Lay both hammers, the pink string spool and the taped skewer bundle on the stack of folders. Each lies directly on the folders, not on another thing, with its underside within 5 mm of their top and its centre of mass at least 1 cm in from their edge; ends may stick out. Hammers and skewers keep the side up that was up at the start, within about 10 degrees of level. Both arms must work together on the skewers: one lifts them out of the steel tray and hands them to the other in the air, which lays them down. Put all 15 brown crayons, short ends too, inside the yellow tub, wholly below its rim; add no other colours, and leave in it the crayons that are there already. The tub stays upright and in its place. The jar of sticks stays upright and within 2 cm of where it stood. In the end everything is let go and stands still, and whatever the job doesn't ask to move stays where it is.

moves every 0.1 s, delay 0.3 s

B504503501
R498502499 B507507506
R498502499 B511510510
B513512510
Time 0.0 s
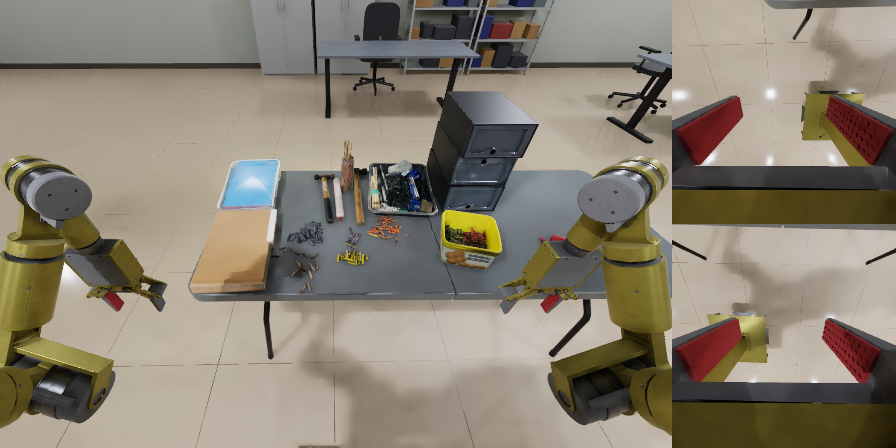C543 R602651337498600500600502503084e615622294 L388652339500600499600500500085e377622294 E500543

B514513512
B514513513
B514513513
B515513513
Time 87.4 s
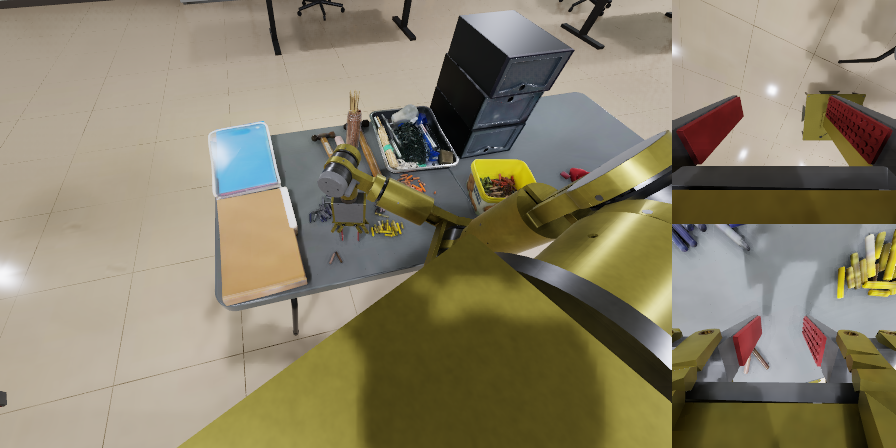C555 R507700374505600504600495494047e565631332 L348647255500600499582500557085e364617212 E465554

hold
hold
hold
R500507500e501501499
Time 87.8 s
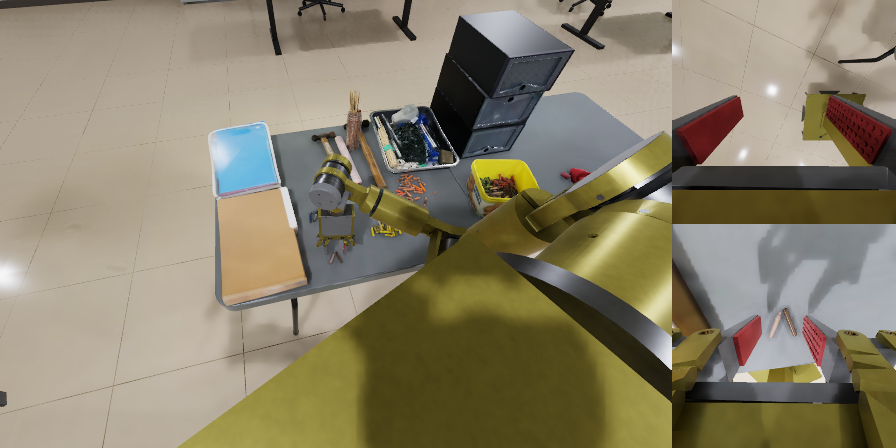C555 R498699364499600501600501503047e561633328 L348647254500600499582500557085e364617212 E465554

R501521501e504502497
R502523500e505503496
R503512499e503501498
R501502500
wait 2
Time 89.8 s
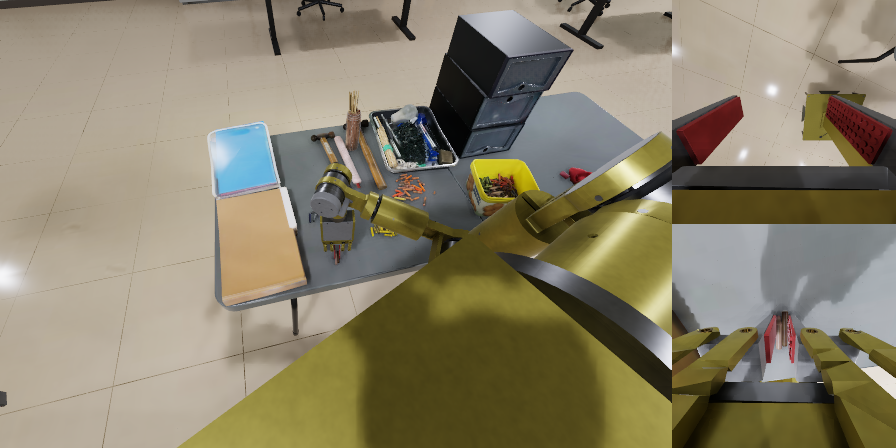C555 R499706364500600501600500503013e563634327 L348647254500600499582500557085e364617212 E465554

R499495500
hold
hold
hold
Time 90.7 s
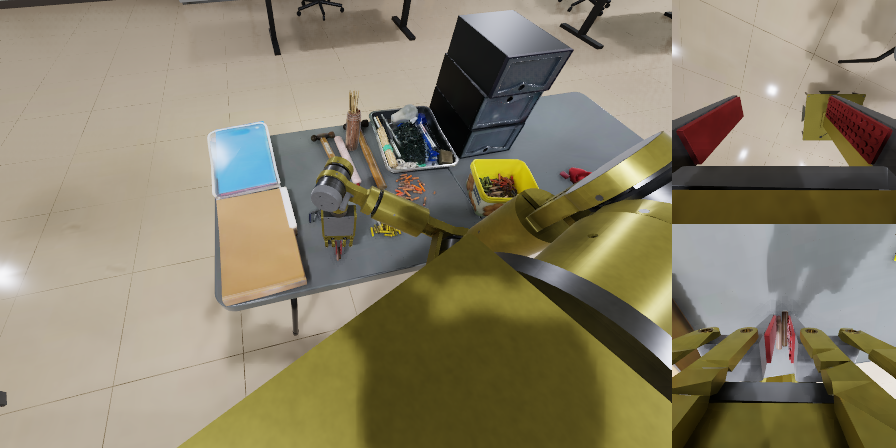C555 R503702370502600503600498500012e564632330 L348647254500600499582500557085e364617212 E465554

R593457570510518490500e521481526
R646428588515528485500e532470536
R596449554510519491500e522480522
R591448534508519493500e520479520
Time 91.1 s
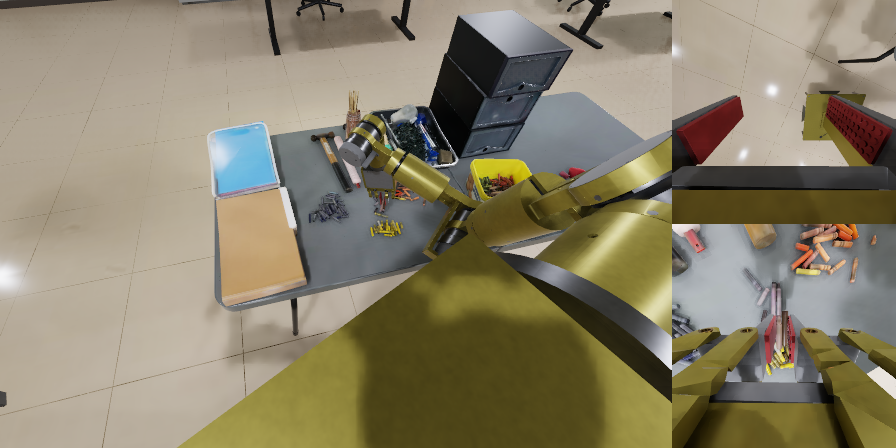C555 R544688410525595518594481471012e573625342 L347647254500600499582500557085e364617212 E465554

R621430531509525492500e527471524
R610432518508524494500e526472521
R565460504504515497500e515482512
R524486501502506499500e506493504
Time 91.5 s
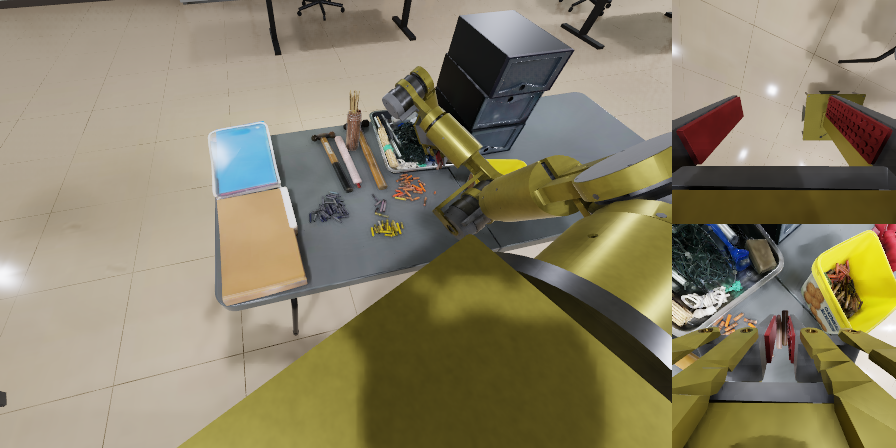C555 R593663432546587520575475439012e583616352 L347647254500600499582501557085e364617212 E465554

R504497501
hold
hold
hold
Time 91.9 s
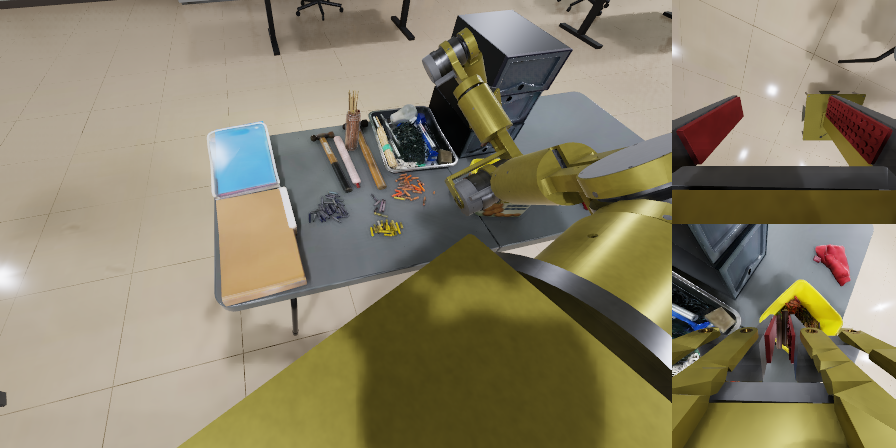C555 R618648435553583516561476424012e589609357 L348647254500600499582501557085e364617212 E465554

hold
R508514497498501502500e505502497
R527549490495507508500e516506491
R547584478494514515500e527509485
R553594467495519519500e532510481
R547583464498520518500e530507482
R531551474500515511500e520504487
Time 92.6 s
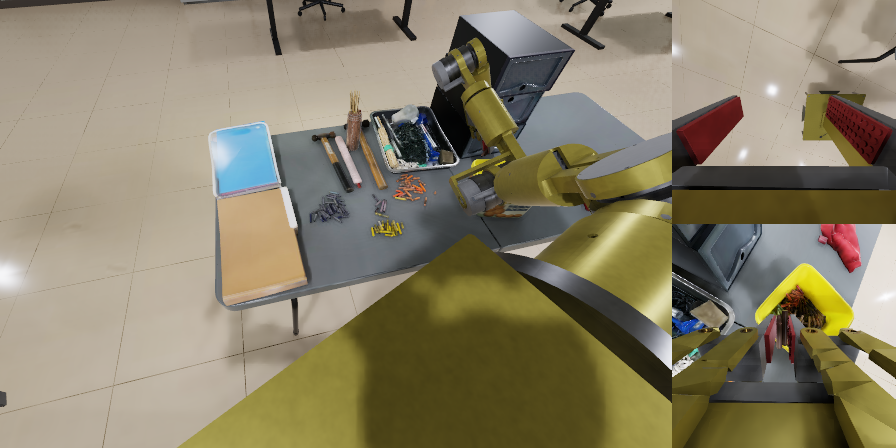C555 R624662433546589509558478421012e593610355 L348647254500600499582501557085e364617212 E465554

R513519488500506504500e508501495
R502503497
hold
hold
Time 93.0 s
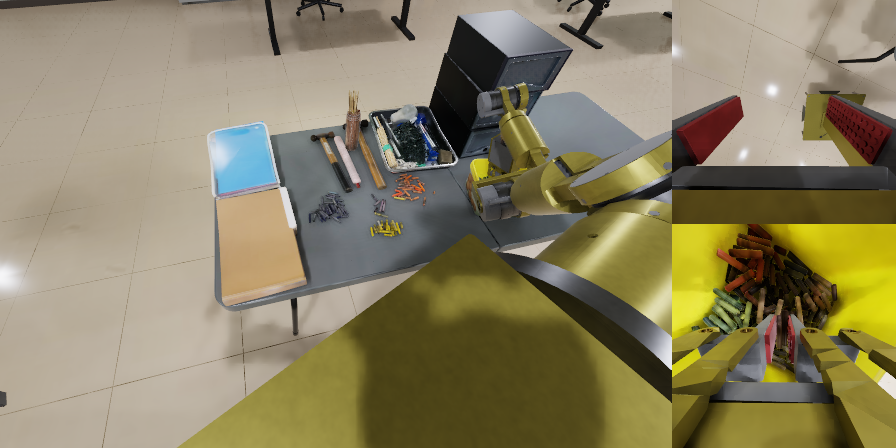C555 R641692420527596498541486410012e603613348 L348647255500600499582501557085e364617212 E465554

hold
hold
R500499500500500500538
R500499500500500500538
R500499500500500500530
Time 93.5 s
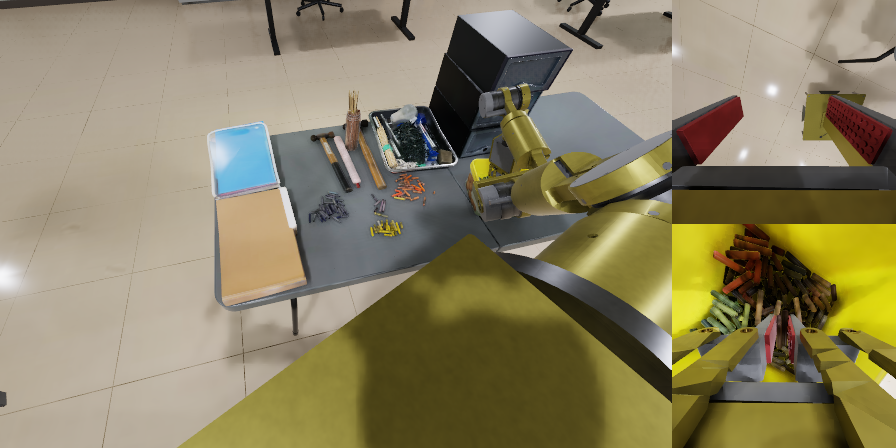C555 R641692420527596498541487410012e604613348 L348647254500600499582501557085e364617212 E465554

R501499500500500500510
hold
hold
hold
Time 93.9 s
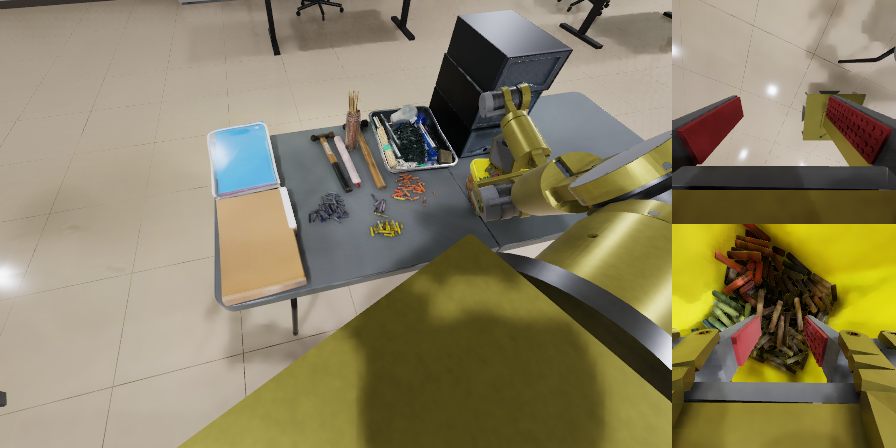C555 R641691420527596498541487410049e604613348 L348647254500600499582501557085e364617212 E465554

R499498501500502500500e499499502
R497494505503506501500e495499503
R495487509506511501500e491501502
R492481511509518502500e486500504
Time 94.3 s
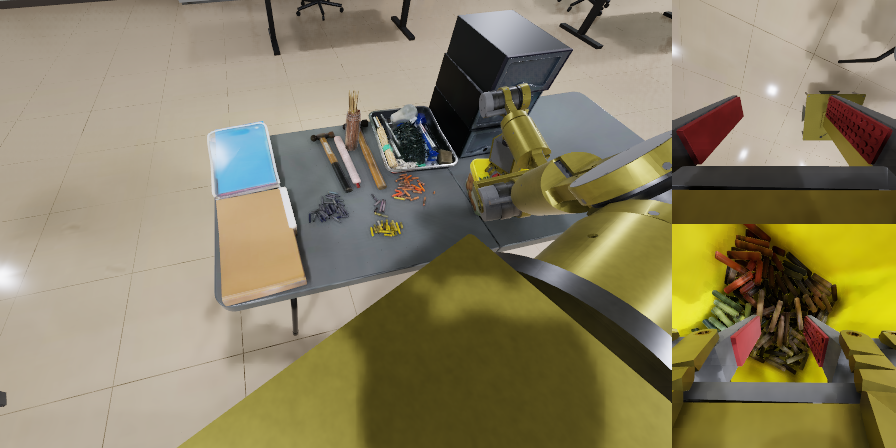C555 R641691420526596498541487410049e604613348 L348647254500600499582501557085e364617212 E465554

R491477512511523504500e482500505
R490475510512527505500e478499507
R490473506512531506500e475498507
R490474501511534507500e473496508
